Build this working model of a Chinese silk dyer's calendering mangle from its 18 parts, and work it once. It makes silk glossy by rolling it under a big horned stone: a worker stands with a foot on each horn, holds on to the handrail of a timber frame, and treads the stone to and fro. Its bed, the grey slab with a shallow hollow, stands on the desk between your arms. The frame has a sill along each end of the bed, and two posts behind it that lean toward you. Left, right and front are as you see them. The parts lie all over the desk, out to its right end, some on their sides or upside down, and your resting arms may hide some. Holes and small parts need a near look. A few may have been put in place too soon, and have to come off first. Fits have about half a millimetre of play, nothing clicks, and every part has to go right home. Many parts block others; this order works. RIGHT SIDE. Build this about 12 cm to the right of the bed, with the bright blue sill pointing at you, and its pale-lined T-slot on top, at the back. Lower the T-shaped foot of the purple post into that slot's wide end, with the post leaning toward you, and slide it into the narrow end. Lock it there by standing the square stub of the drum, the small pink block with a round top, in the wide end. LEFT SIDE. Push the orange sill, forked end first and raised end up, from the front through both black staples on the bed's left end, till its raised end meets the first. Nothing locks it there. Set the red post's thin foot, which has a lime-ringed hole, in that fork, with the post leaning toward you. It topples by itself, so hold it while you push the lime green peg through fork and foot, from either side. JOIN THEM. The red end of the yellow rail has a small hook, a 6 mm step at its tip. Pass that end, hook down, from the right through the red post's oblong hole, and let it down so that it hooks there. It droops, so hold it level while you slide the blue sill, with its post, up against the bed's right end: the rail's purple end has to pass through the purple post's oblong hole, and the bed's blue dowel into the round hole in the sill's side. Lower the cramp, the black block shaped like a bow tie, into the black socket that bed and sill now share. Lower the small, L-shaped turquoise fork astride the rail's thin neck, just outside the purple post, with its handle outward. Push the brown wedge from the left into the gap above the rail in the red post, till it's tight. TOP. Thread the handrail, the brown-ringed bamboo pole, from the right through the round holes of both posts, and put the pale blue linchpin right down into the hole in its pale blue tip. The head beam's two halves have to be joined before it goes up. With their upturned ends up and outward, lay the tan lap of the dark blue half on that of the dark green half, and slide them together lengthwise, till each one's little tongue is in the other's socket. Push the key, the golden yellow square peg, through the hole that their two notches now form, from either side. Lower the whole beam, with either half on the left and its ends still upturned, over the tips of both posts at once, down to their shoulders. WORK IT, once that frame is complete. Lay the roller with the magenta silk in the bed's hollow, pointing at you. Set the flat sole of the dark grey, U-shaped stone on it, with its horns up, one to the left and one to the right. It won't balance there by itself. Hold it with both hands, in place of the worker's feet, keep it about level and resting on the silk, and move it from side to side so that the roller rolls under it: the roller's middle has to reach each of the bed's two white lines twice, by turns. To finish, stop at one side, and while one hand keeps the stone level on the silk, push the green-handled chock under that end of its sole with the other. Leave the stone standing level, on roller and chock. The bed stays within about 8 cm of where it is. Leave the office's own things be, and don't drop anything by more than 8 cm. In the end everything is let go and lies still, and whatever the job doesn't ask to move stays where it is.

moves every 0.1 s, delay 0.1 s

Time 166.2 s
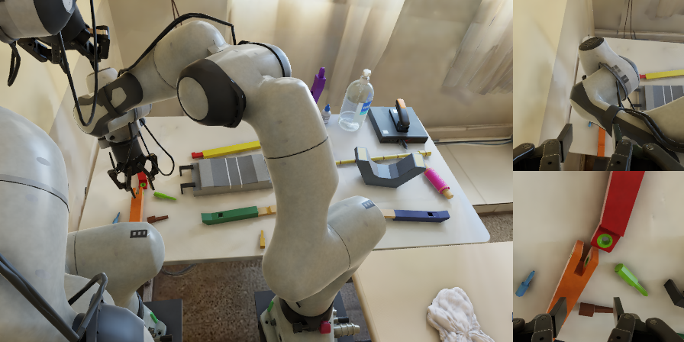C548 R432716419523591465584499554054e500589383 L427598400491590542598500521048e460585264

R488496485494525501500
R489496487494522501500
R489496488494520500500
R489495488494520500500
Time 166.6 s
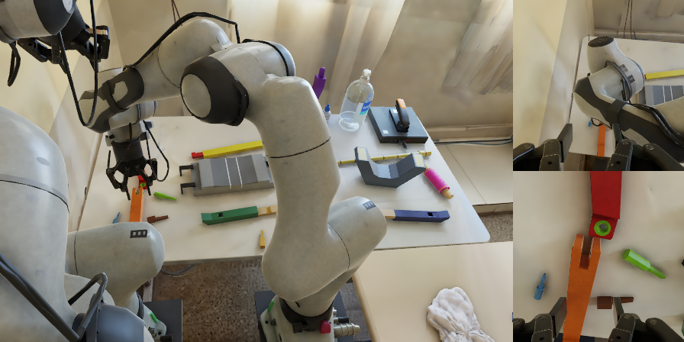C548 R431716415516589458594499533054e501588384 L427598400491590542598500521048e460585264

R488495488494520500500
R490495491495515501500
R492496494496510501500
R493496496497506502500
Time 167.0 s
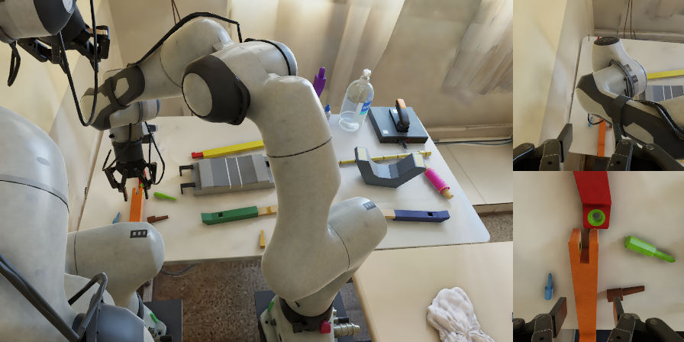C548 R429715413511588453598498519054e502588384 L427598400491590542598500521048e460585264

R492496497497504502500
R492496497497503503500
R492496497497503503500
R494497498498502502500
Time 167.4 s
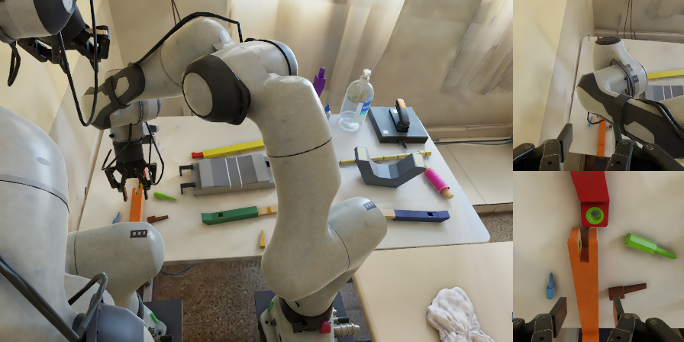C548 R429715412509587452599498516054e502588384 L427598400491590542598500521048e460585264

R496498499
R497499499
R498499499
hold
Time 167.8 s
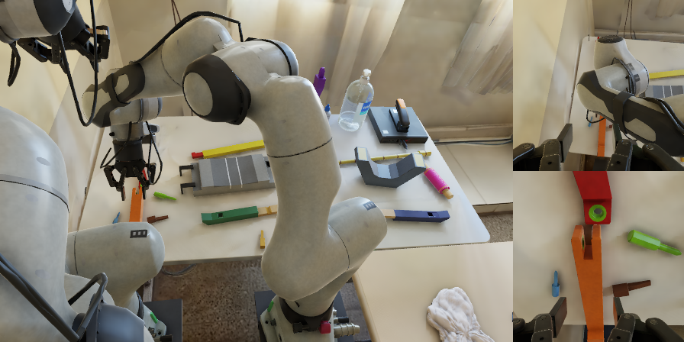C548 R428714412507587451599500513054e502588384 L427598400491590542598500521048e460585264

hold
hold
hold
hold
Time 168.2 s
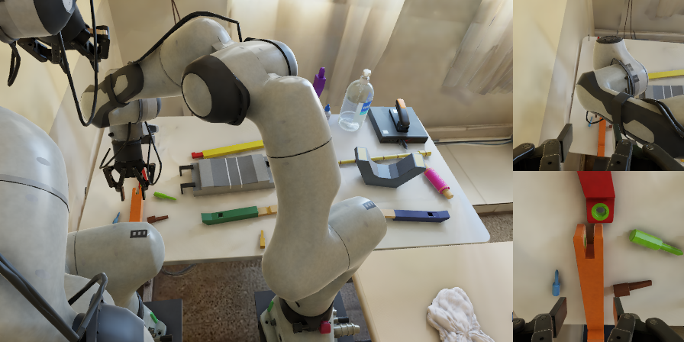C548 R427714412507587451599500514054e502587383 L427598400491590542598500521048e460585264

hold
R501509495
R501517491
R502523487
R501523488
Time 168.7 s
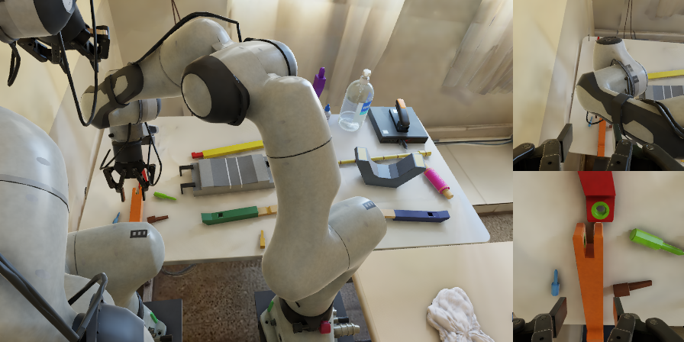C548 R428715411507587451599500515054e502587383 L427598400491590542598500521048e460585264

R501524489
R500522491
R500521493
R499520493
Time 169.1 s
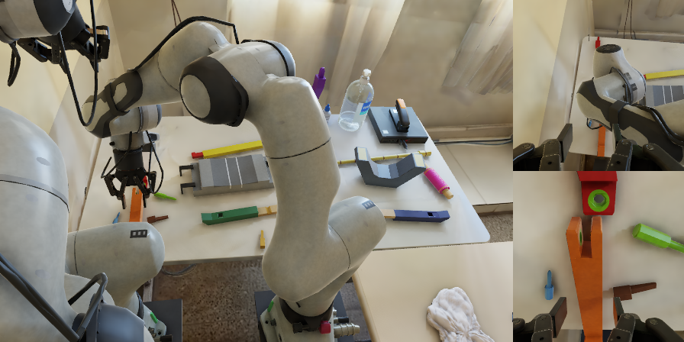C548 R429719408508587451599500515054e501588383 L427598400491590542598500521048e460585264

R499519494
R498519494
R498519495
R498519495
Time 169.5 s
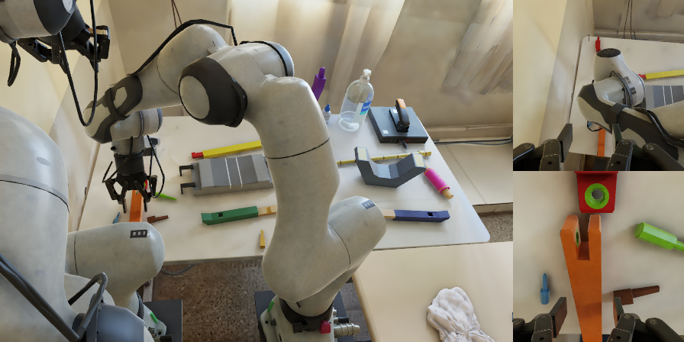C548 R429722406508587451599500515054e501588383 L427598400491590542598500521048e460585264

R498516496
R498514497
R498511498
R497510498
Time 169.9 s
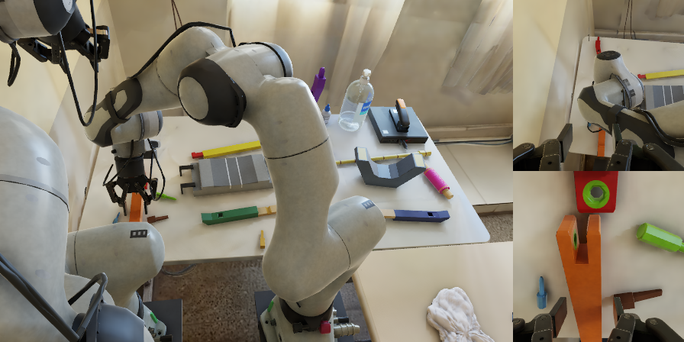C548 R429724406508587451599499515054e500589383 L427598400491590542598500521048e460585264

R497510498
R498509498
R498507498
R498504499
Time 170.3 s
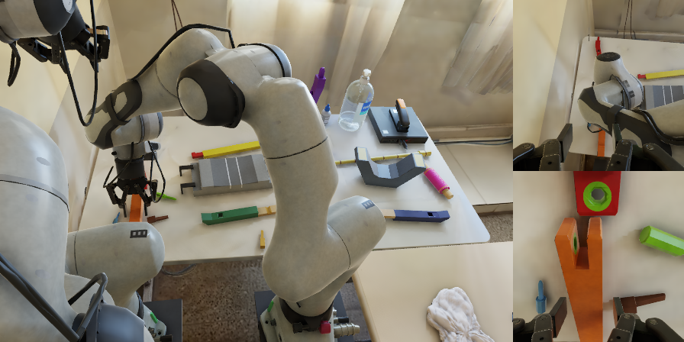C548 R429726405507587451599500515054e500590384 L427598400491590542598500521048e460585264

hold
R498498500
R498497500
R498497500
R499497501
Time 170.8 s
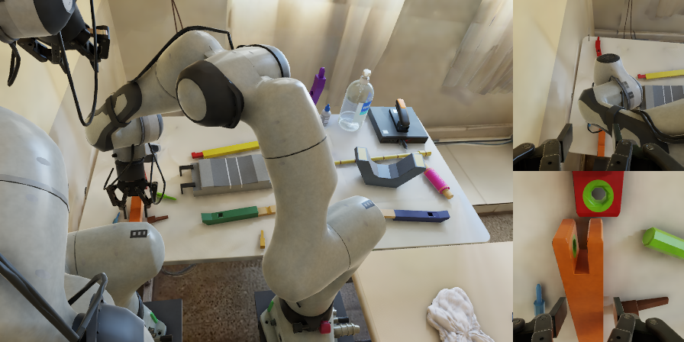C548 R429727405507587451599500515054e499590384 L427598400491590542598500521048e460585264

R499498501
R500498501
hold
hold
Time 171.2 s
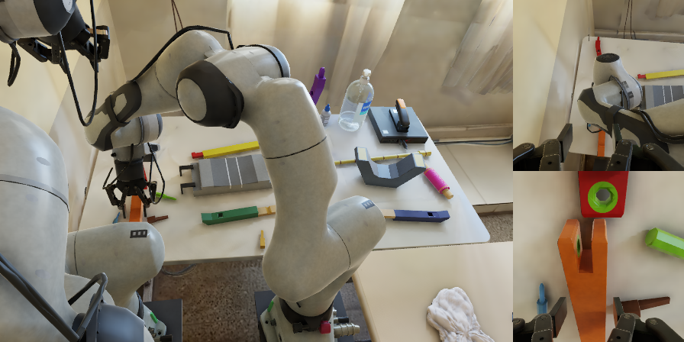C548 R428726405507587451599500515054e499590384 L427598400491590542598500521048e460585264

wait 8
R501499499500500500460
R501499499500500500460
R501500500500500500460
R501500500500500500464
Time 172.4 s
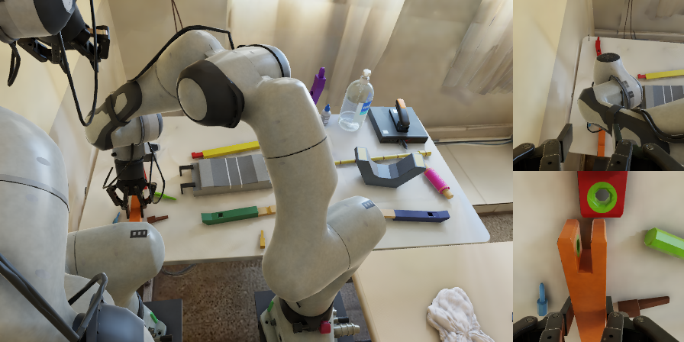C548 R428726405507587451599500515034e500590384 L427598400491590542598500521048e460585264

R501500500500500500469
R501500500500500500469
R501500500500500500469
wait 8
R500496499
R500492499
R503480499
R506468499
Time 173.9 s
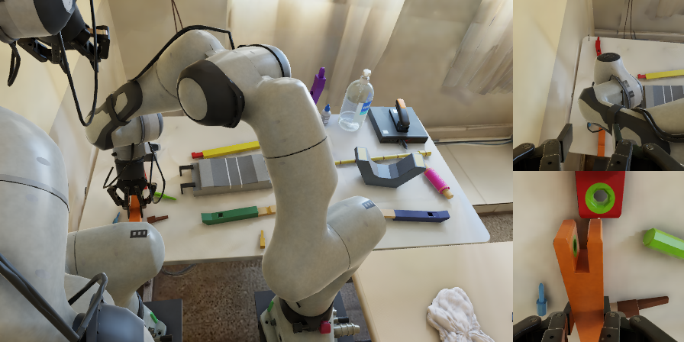C548 R428726405507587450599500514031e500590384 L427598400491590542598500521048e460585264

R520467498
R534471496501499501490
R541479494
R548486492
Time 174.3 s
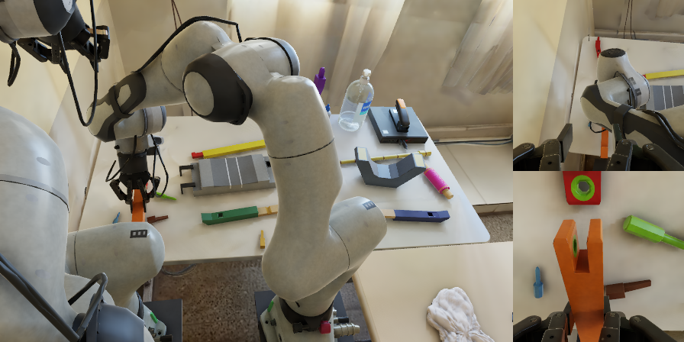C548 R433719406508586450599500515031e503585382 L427598400491590542598500521048e460585264

R549490493502499501490
R549492494503499501490
R534493496503499502490
R535492497504499502490
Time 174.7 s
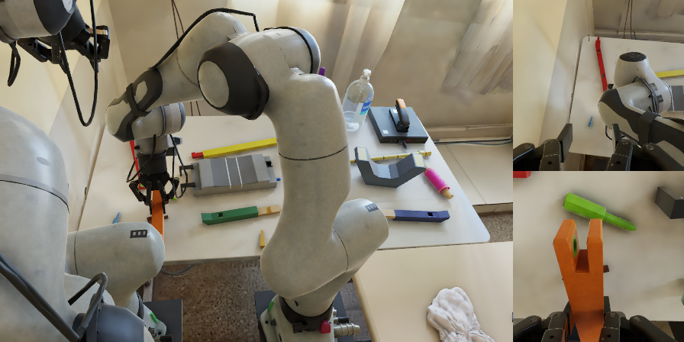C548 R448717403509586449599500516031e510578379 L427598400491590542598500521048e460585264

R537492498504499502490
R540492498504499502490
R531493500503499502490
R524500502503499502490
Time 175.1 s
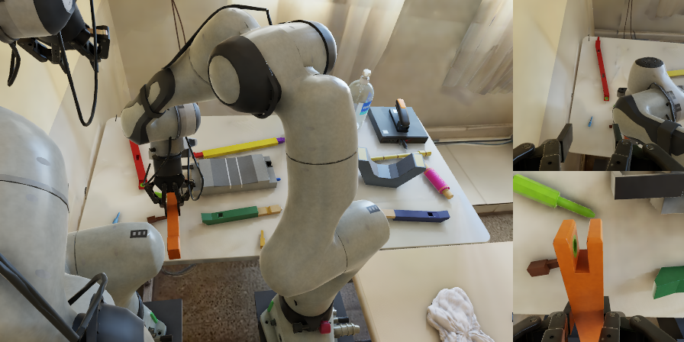C548 R458716402509586450599500517031e514574375 L427598400491590542598500521048e460585264

R517506505503499502490
R514511506503499501490
R511511506
R507511507
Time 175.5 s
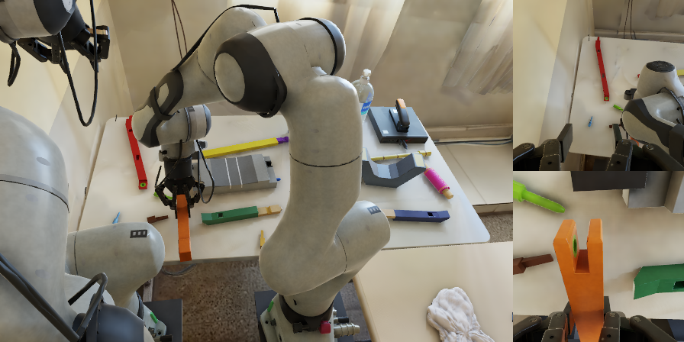C548 R465718401509586451599500517031e517572374 L427598400491590542598500521048e460585264

R503512508
R501513509
R500514510501499501490
R499515510
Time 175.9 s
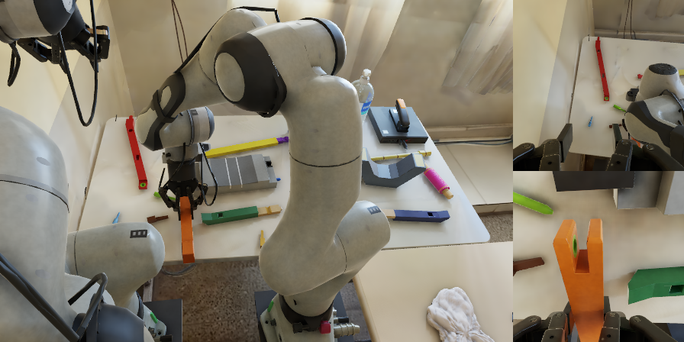C548 R466720401508587451599500517031e517573374 L427598400491590542598500521048e460585264

R499517511
R498515511
R497512511
R496509511
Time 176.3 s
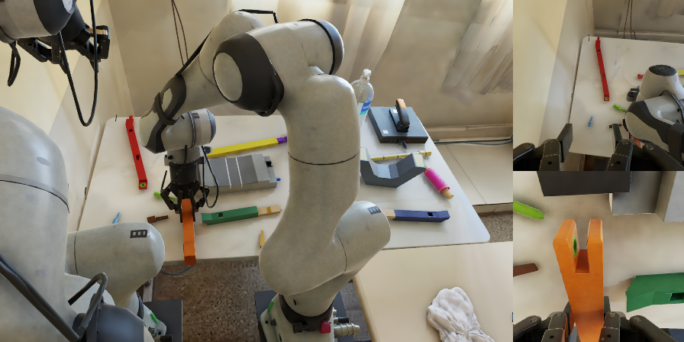C548 R467723401508586450599500517031e516574376 L427598400491590542598500521048e460585264

R495507511
R495506511
R496506510
R497505507
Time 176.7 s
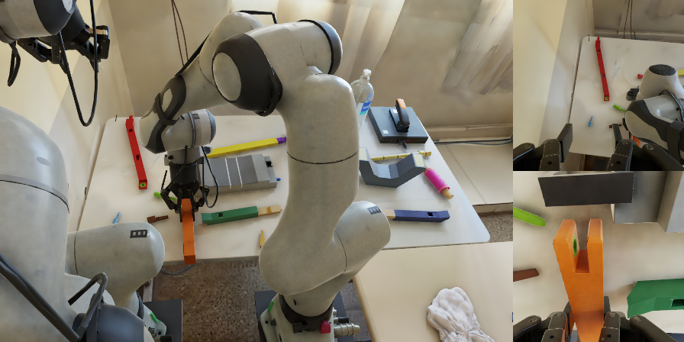C548 R466723403508587451599501517031e516574377 L427598400491590542598500521048e460585264

R499504503
R500502501
hold
R502499500
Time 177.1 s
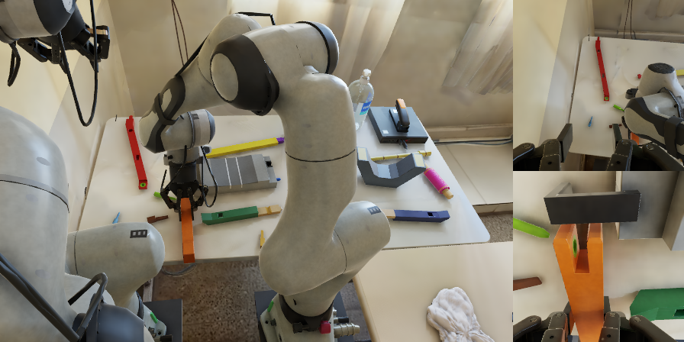C548 R466725404507587451599501517031e515576378 L427598400491590542598500521048e460585264

R502498500
R502498500
R502498500
R501498500
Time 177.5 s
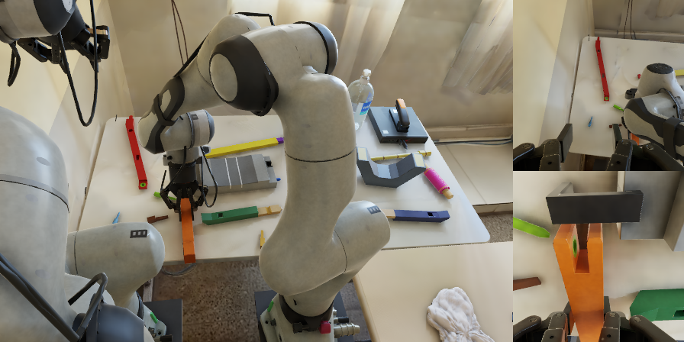C548 R466725404508587451598501518031e515576378 L427598400491590542598500521048e460585264

R501498500
R501498499
R501498499
R501498499
R501498499
R501498499
R501498499
R501498499
R501498499
R501498499
R501498499
R501499498
R501499498
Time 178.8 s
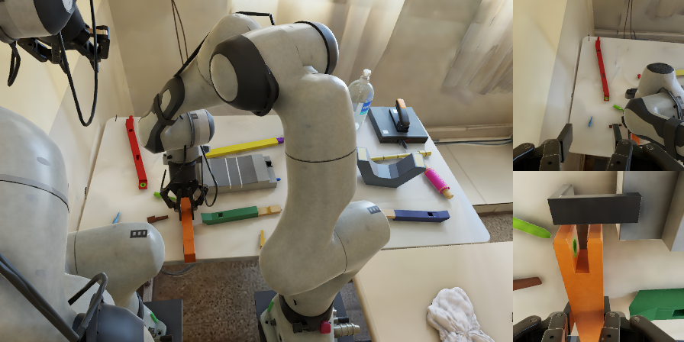C548 R466725404508587452598501518031e515576378 L427598400491590542598500521048e460585264

R501500498
hold
hold
hold
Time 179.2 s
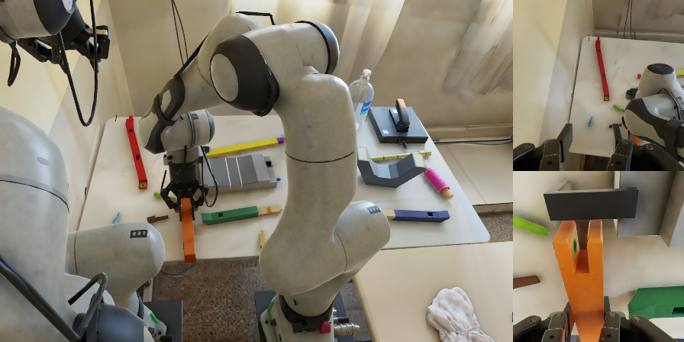C548 R466725404508587452598500518031e515575378 L427598400491590542598500521048e460585264

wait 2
R502502502499500500490
R504503503497500499490
R504504503497500499490
R505505504497500499490
R504505506
R503505505
R502505504497500500490
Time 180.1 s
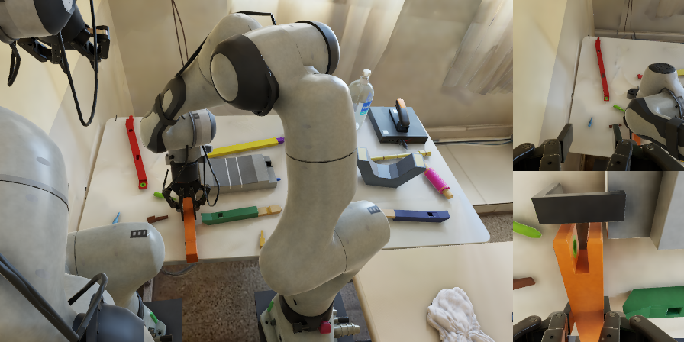C548 R468725405509587452599500517031e515575378 L427598400491590542598500521048e460585264

R500505503497500500490
R500505502497500500490
R500505502497500500490
R500505502497500500490
R499505503497500500490
R499505503
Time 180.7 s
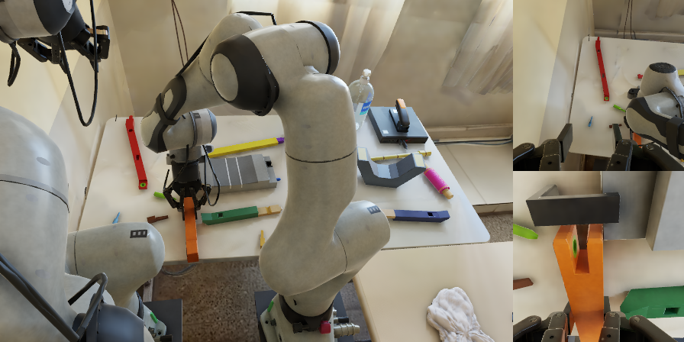C548 R468725405509587451599499517031e515576378 L427598400491590542598500521048e460585264

R499505503
R500504502
R500502501
hold
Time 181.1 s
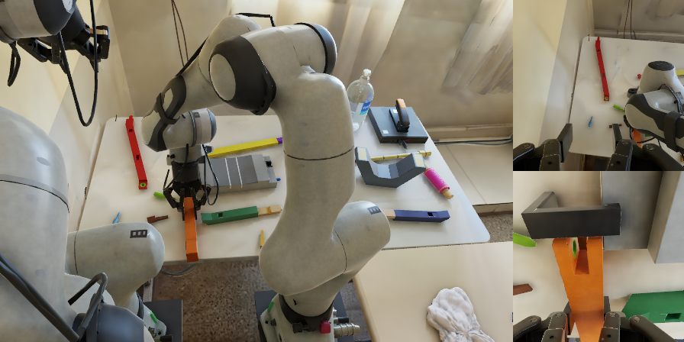C548 R468726405509586449599499516031e514577380 L427598400491590542598500521048e460585264

hold
R500499502
R500499503
R499499507
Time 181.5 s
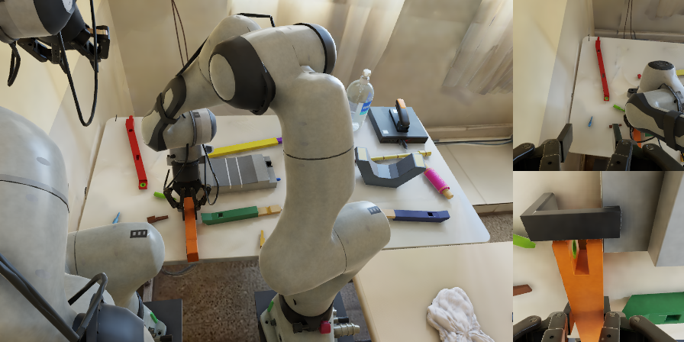C548 R468726406509585449599500517031e514578381 L427598400491590542598500521048e460585264

R498499511
R498499513
R498499513
R498500511
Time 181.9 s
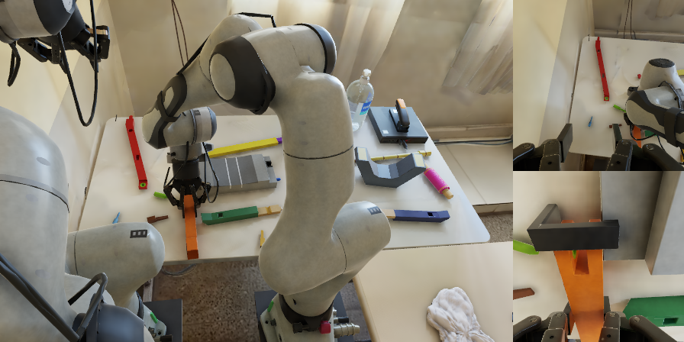C548 R468726408509586449599500517031e515578381 L427598400491590542598500521048e460585264

R498499512
R499499511
R499499510500499500490
R499499508
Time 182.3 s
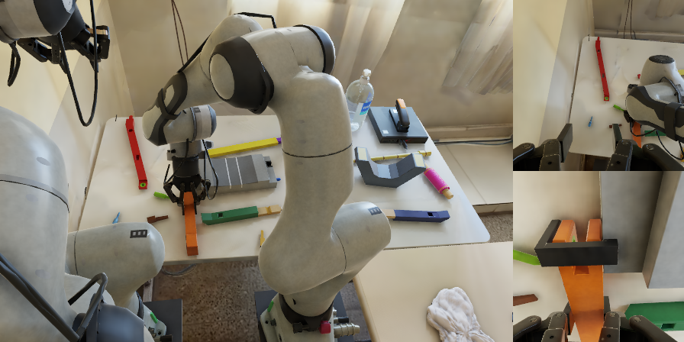C548 R467726411508586449599500517031e514579383 L427598400491590542598500521048e460585264

R500499506
R500499504
R500499502
hold
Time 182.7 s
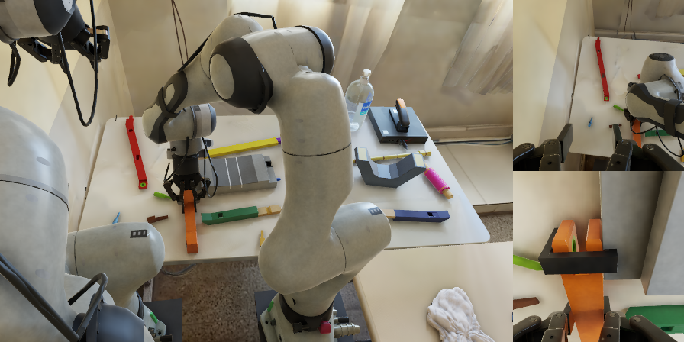C548 R467726412508585449599501517031e514580383 L427598400491590542598500521048e460585264

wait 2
R500500500
R500500499
R500500499500501500529
R500500499500501500529
R500500499500501500529
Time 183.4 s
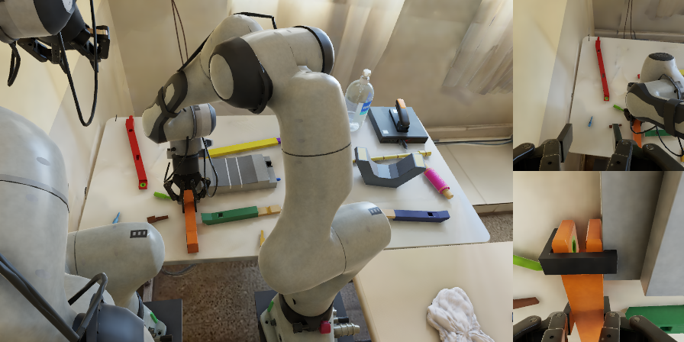C548 R467726412508585449598501517036e514580384 L427598400491590542598500521048e460585264

R499500499500500500520
R498500497500500500508
R497500496
R497500496
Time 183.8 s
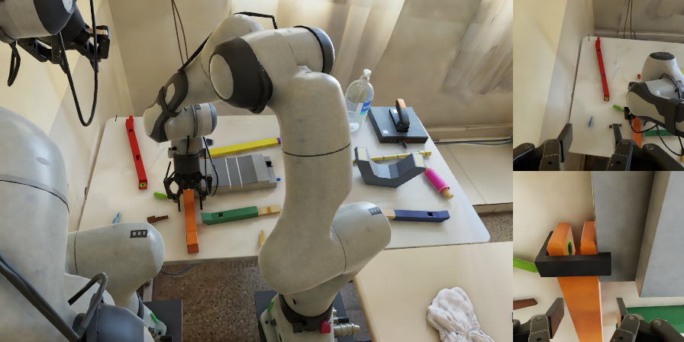C548 R467726413508585449599500517060e514580384 L427598400491590542598500521048e460585264

R498500497
R499500498
hold
hold
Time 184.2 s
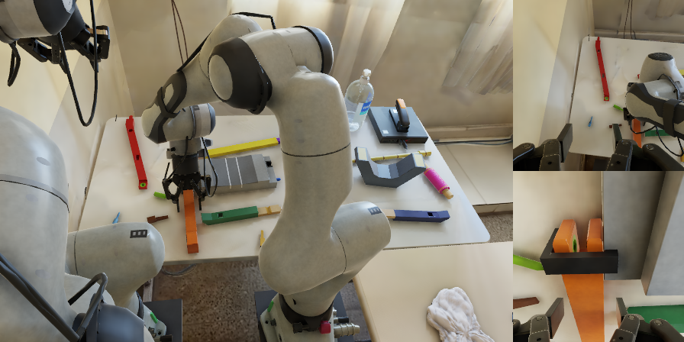C548 R467726412509585449598500518060e514580383 L427598400491590542598500521048e460585264

hold
R500500499500501500527
R500499499500501500527
R501499493503499502526
R502498488506496504513
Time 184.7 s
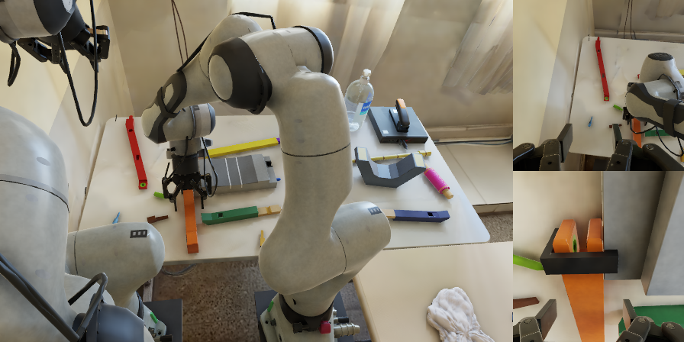C548 R467726412509585449598500518080e514580383 L427598400491590542598500521048e460585264

R504496477512491508500
R506490467517487510500
R508485459520484511500
R511480455522482511500
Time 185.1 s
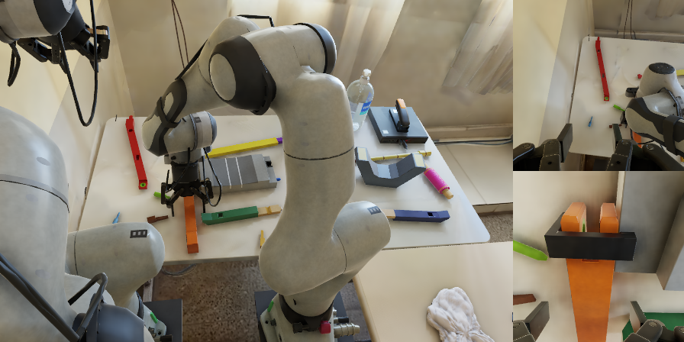C548 R467728407507590458597504525087e515576378 L427598400491590542598500521048e460585264

R514479455523481510500
R515480459522481509500
R514483470517485506500
R513484476515487505500
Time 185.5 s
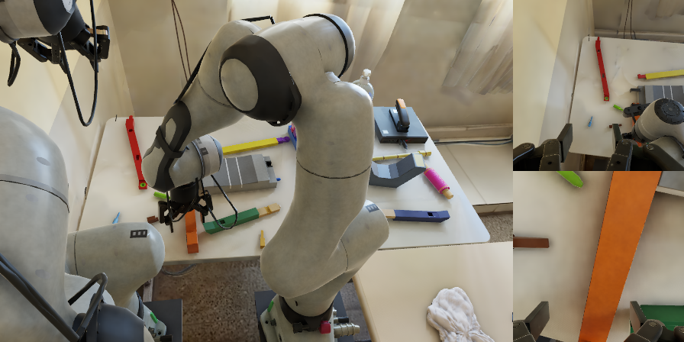C548 R468726395503597477591507541087e519567364 L427598400491590542598500521048e460585264

R511486483514488504500
R508488486513488504500
R507489487511490503500
R506489488510491502500
